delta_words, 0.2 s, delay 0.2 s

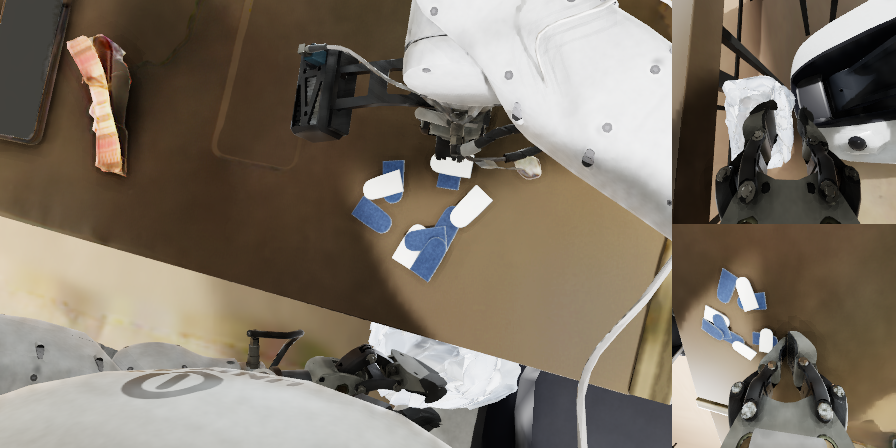R -263 838 199, -37 93 -7, 9 11 99, 0. L -313 922 -28, 78 62 3, -23 33 -92, 25. Camera 849, -40 91 13, 92 40 0

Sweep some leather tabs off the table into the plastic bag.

R right 1 down 3 near 19 cw 2 tipright 1 L close 25
